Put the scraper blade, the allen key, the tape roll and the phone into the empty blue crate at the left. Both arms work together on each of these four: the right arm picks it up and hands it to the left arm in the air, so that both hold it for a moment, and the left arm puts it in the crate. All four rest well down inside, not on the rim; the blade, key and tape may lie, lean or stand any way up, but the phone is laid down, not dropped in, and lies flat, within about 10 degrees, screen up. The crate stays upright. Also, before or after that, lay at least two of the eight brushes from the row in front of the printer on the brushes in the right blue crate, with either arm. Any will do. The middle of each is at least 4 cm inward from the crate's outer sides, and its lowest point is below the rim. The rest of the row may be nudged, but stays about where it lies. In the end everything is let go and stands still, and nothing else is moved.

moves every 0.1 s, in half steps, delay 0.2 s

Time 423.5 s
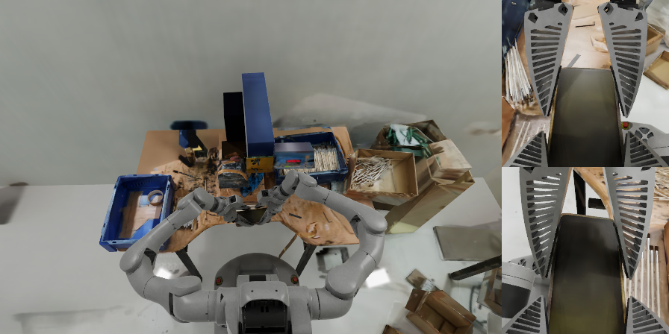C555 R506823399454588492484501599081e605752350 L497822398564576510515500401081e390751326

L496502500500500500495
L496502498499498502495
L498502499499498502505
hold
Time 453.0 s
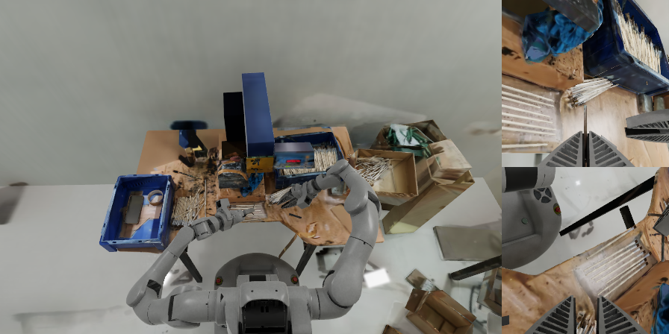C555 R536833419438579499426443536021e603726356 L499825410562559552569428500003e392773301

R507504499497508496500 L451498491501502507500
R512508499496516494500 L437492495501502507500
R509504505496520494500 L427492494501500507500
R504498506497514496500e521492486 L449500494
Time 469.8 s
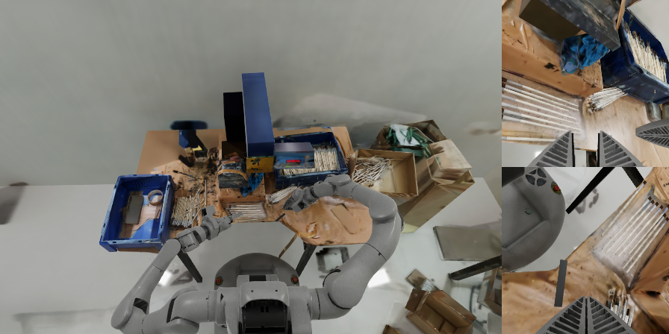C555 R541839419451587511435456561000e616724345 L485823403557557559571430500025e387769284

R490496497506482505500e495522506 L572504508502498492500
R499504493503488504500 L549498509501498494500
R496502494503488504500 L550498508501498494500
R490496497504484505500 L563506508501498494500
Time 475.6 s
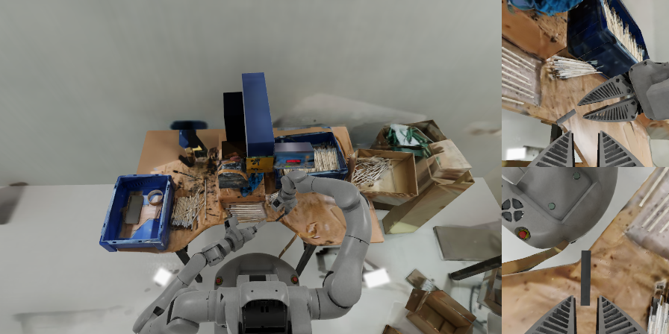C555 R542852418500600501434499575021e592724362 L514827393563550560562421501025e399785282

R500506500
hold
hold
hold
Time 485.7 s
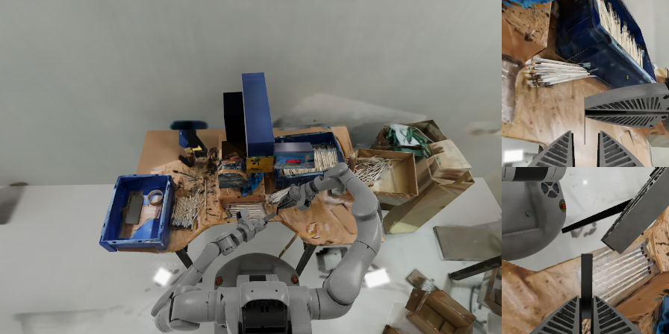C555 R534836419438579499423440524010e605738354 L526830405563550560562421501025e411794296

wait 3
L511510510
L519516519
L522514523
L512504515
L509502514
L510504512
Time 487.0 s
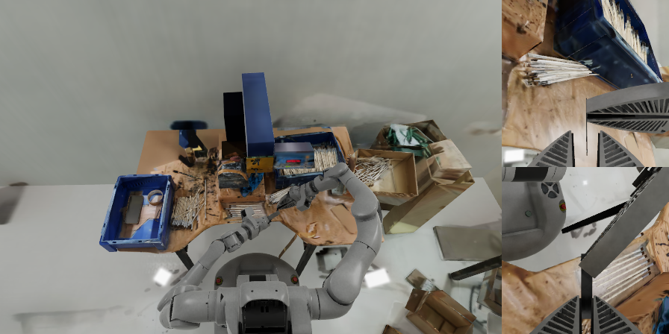C555 R534836419438579499423441524010e605738354 L532835409563550559562422501025e415796300

L505502512
L506502510
L503498508501498498495
L499496506499498497495
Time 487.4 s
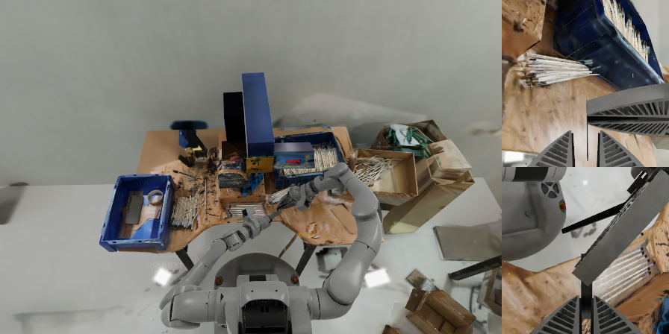C555 R534836419438579499423441524010e605738354 L533836411563550559562422500025e416796302

L498496504499498497492
L498496504501498498492
L498496504500498500492
L498498504500498500495
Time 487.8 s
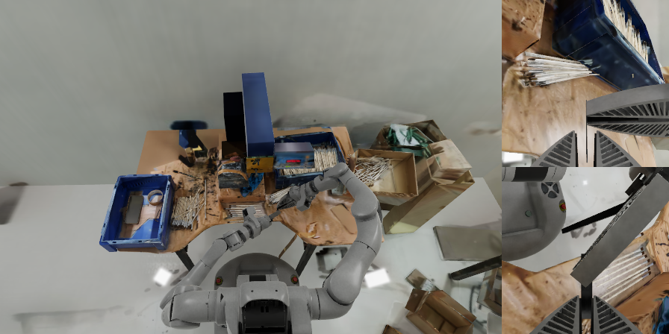C555 R534836419438579499423441524010e605738354 L533836411563550559562421501013e417796302

L501496503501498498495
L499496502501498498495
L496498503
hold
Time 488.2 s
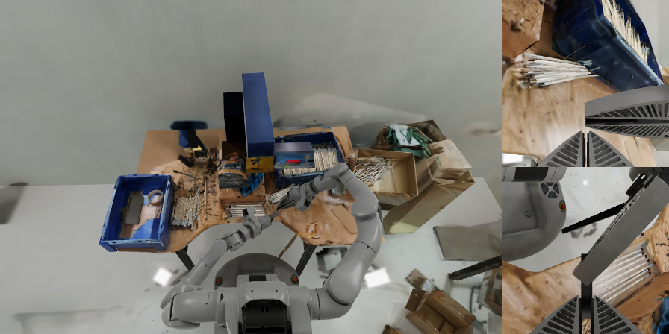C555 R534836419438579499423441524010e605738354 L534836411563550560562421501002e417796302

hold
hold
hold
hold
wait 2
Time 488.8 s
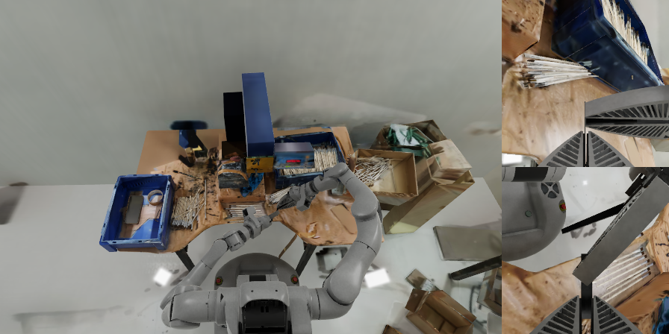C555 R534836419438579499423440524010e605738354 L533836411563550560561421501002e417796302

R502500501500500500514
R502502501499500497512
R500502500498500499507
R497500496
R496500494
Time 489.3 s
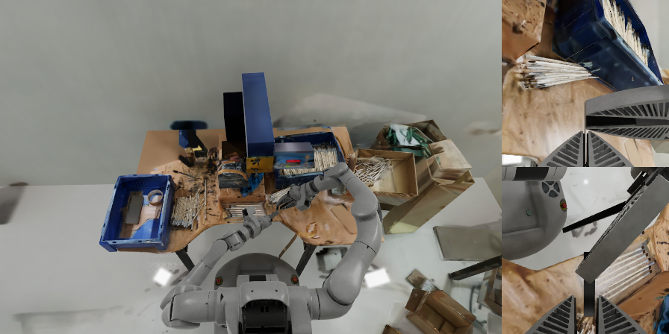C555 R534836420439579499423441525020e605738354 L533836411562550560561421501002e417796302

R496502491
R505490494
R516478495
R513482496 L474492498499502502500
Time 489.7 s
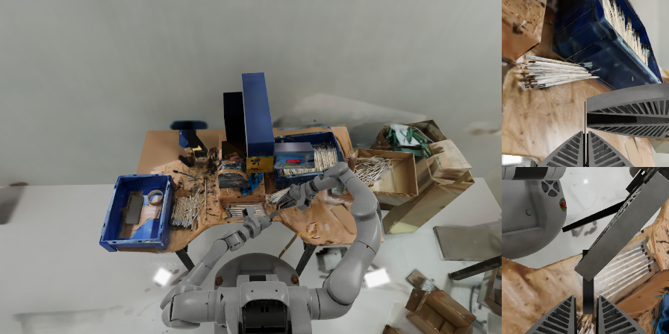C555 R534835419439579499423441525020e605738354 L533836411562550560561421501002e416796301

R506494496 L448486496500504504500
R501500494 L436486490501504507500
R501500494 L433488486500504509500
R501500494 L433488486500504509500
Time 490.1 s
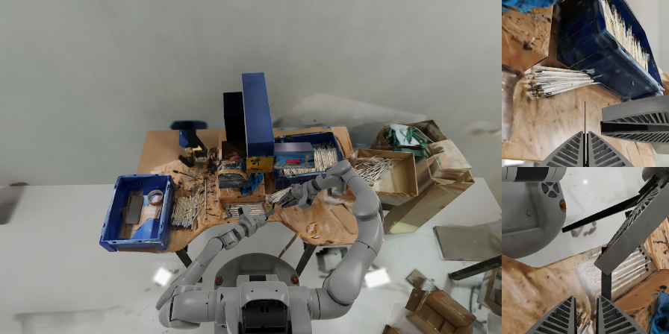C555 R536833420439579499423441525020e606737354 L524832412562550560563422500002e411793300

R501502494 L458494490500504504500
R501502494 L459494488500504504500
R500502496 L444488487499504506500
R500502496e505490498 L432486488501504507500
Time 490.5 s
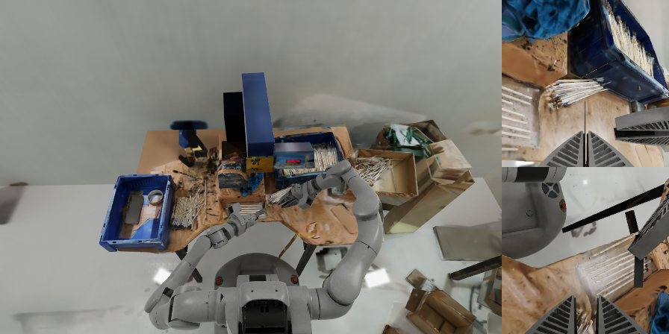C555 R536833419439579499423441525020e606737354 L514830411561552560566425499002e404788298

R500502496e505490498 L458496490499504506500e480482483
R496496500 L460496486497504505500e481484484
R495498502 L448488487498504504500
L432488488501506507500
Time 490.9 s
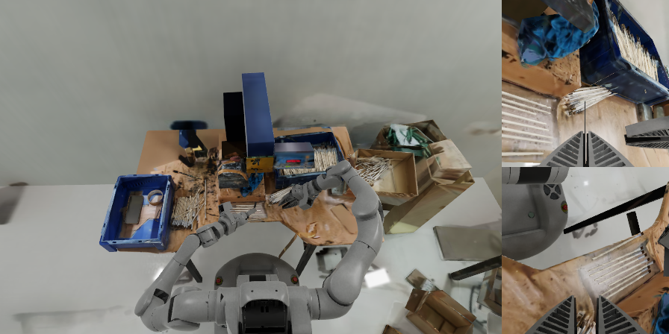C555 R536833419439579498423441525020e606736354 L501826410559555559569427498002e397781294

L459498488499506506500
L457500487499504506500
L442494490499502506500
L432494488499504506500
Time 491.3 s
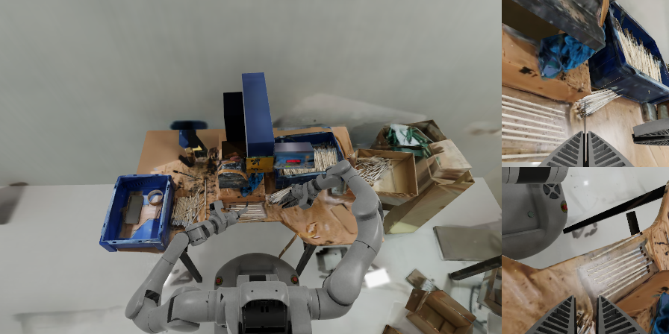C555 R536833419439579498423441525020e606736354 L490823410558556559571430496002e391775291

L456502489498504504500
R492504494498508495495e520474488 L454506488497504505500
R485506490496516491495e532460481 L440498490499504506500
R483498494497518489500 L429498490499504506500
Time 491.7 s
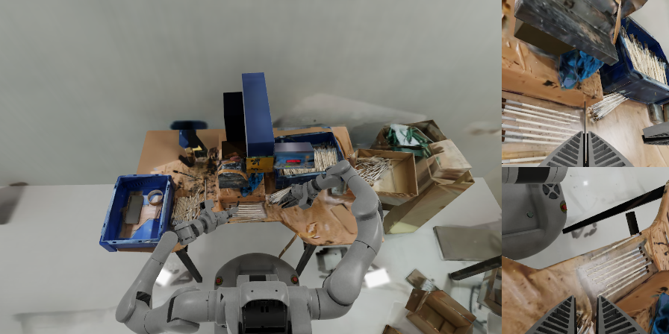C555 R535834418440580498423442527018e607734353 L479821409557558558574433494002e387768288

R489496499499512493500 L457506487
R489498499497512492500 L456508489497502505500
R488502494496518491500 L442500490497504505500
R482502491494520490500 L429502490499504506500
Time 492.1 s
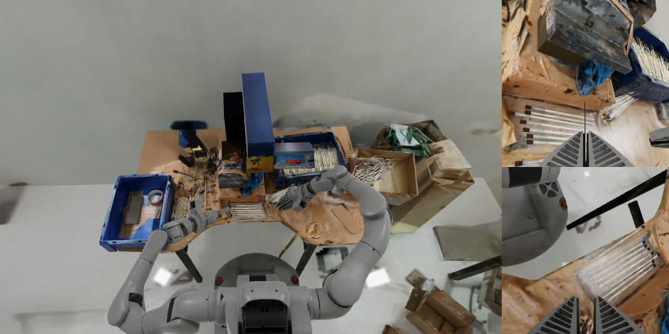C555 R532835417445583502423448537015e611728350 L467820408556560558576436492002e384762285

R488498496496512494500 L454506490e497494489
R488500496497512492500 L454510490497502505500
R487504491497516489500 L440504494497502505500
R480502490495518488500 L427506494499502506500
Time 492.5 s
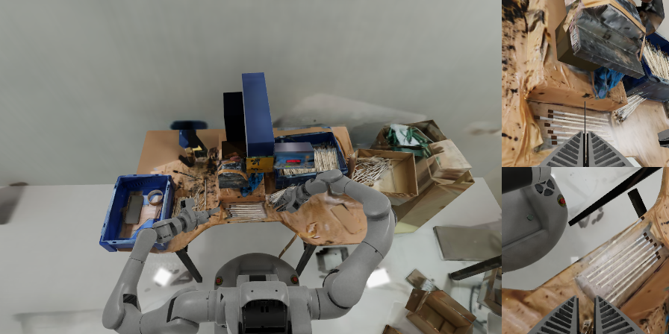C555 R529836415450586505425454548015e612724349 L456819408555561557578439491002e383759282

R488500494496512494500 L452508493
R488502492497512492500 L453508491497504505500
R487506491494516490500 L437504495499504506500
R480504490495518488500 L426502496499502506500
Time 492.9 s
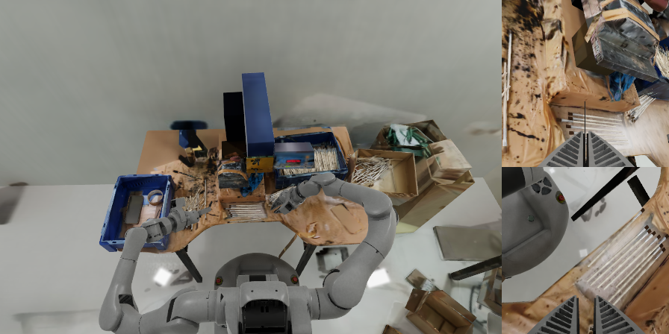C555 R526837413456589508429460557015e612721350 L444819407553563556580442490002e382756281

R486502493497510492500 L454504494e490464497
R484500492497510492500e492498507 L452506493498502504500e489458499
R481500493496516491500e486500511 L435504496501502507500
R478506486494518490500 L424504495500502509500
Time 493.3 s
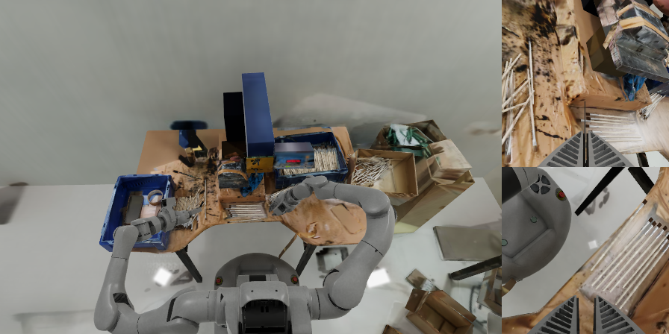C555 R524838412463592509433466566015e609719351 L433819407552565556582444488002e380751281

R486504488495510493500 L454506492
R483502489495510493500 L452504493498502504500e495470506
R479504489494516490500 L436504494499504506500e495464506
R476506485495518488500 L423504497499502506500
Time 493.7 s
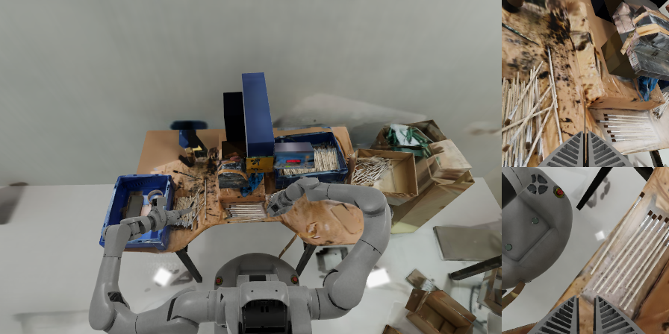C555 R521839410469595509439473574015e606718354 L421818407550567555584448486002e379746281

R484504487497510492500 L452500498
R483504489496510494500 L451500500500500504500
R478504491495516493500 L436500498501502507500
R475506487494518490500 L424498499501502507500
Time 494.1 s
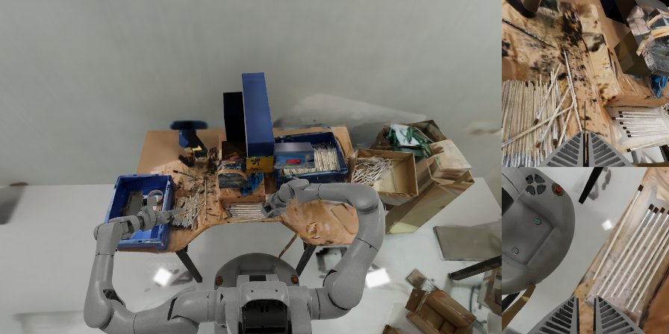C555 R518840408476597509446479581015e600717358 L409819406548569554586451485002e379740282

R484506492496510491500 L449500499
R482506491496510491500 L448500500500500504500
R476506490494516490500 L436502498500502504500
R472508488494518490500 L424502499501502507500e501492521
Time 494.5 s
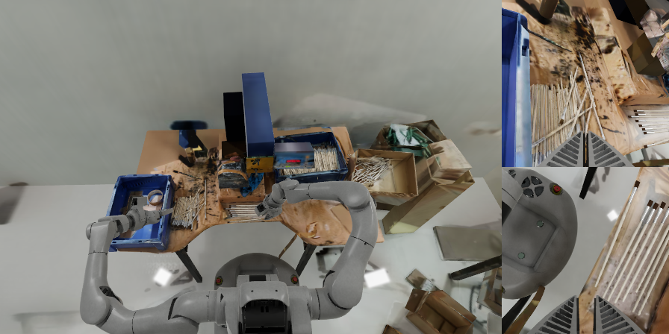C555 R515841407483598507454485587015e593718361 L397818406547570554588455483002e379736285

R482506491496512494500e471518512 L448500500e500508509
R482506491496512494500 L454492506504500502500
R477510488494516490500 L439506500501502503500
R469512486492518489500 L422506503501502507500
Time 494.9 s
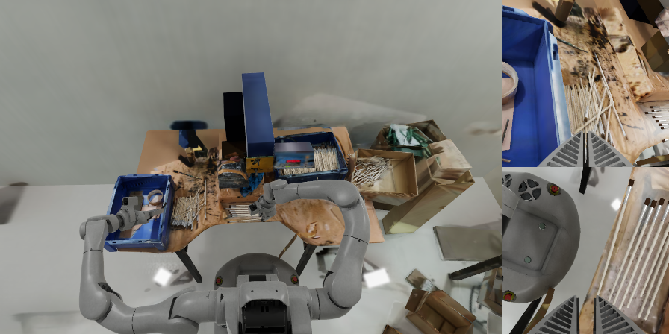C555 R511842405489599506463490592015e584720365 L386819405545572553589458482002e379734288

R478508491496512494500 L445492510504500506500e501510516
R471512492496512494500 L460510513504500505500e498536508
R459514492493518492500 L476540512
R452516489493520492500 L469544516504500500500
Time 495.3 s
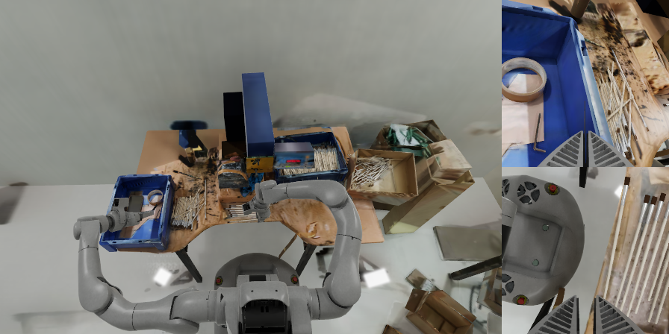C555 R507844404495600503473495596015e574724367 L374824404543574552590462481002e379734293

R444524496496516494500 L479542519506500501500
R435528500497510496500 L494554515
R433530499496508498500 L502562510e507552513
R446524504498506499500 L502554510e507546513
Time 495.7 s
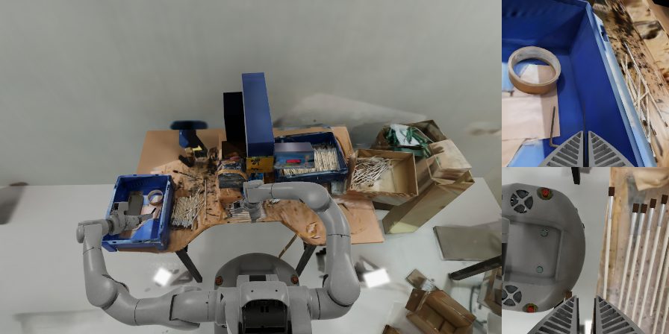C555 R497849404500600501485499599015e561731367 L370836405542574553591462480002e380741297

R462518508 L507546513
R472514506e475530492 L504538509
R479512505499500502500e481526493 L504528509
R483510498 L504522505
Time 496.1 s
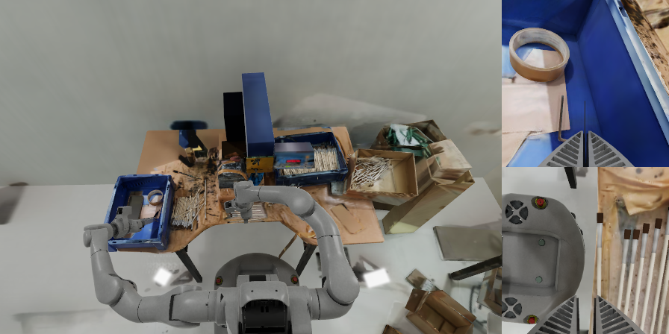C555 R489852407501600501488499599015e550737365 L370846406542573553590462480002e381748300

R489508503 L503518504
R490508506 L502518501
R494510508 L503514504
R495508506 L504512502
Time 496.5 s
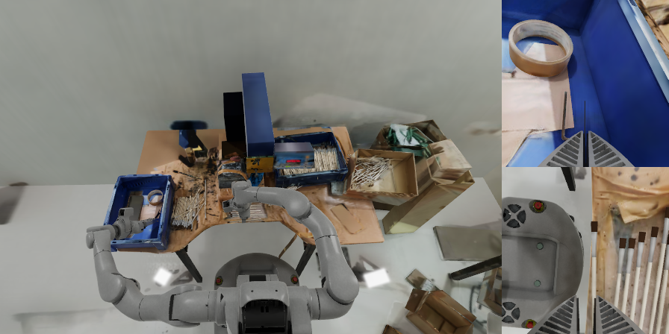C555 R487854408501600500489500599015e548740364 L370850406542573553590462480002e382751302

R495508506 L504512502
R496508507 L502514501
R495508504 L502512501
R496506503 L501508503
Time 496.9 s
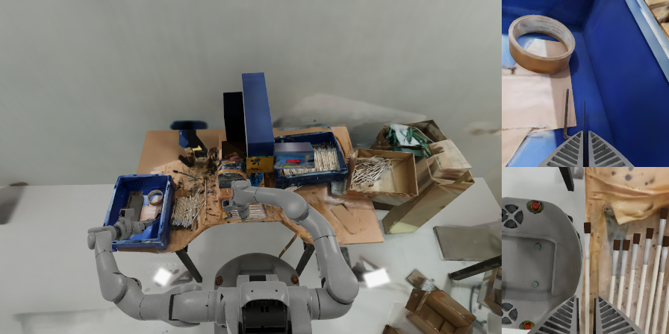C555 R487855409500600500489500599015e546741363 L370853406542573553590462480002e382752302

R497504501 L502504501500500500525
L504502502500500500525
L504502502500500500517
hold
